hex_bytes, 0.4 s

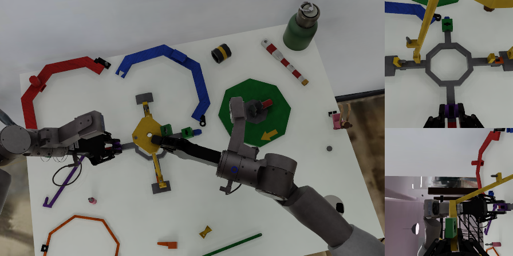R -75 793 231, -95 0 30, 1 100 2, 10. L -188 930 257, 69 71 15, 21 0 -98, 20. Camera 960, 0 95 31, 100 0 0

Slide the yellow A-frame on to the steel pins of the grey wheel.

8608068438017FF811FFF800800800800800800FFF
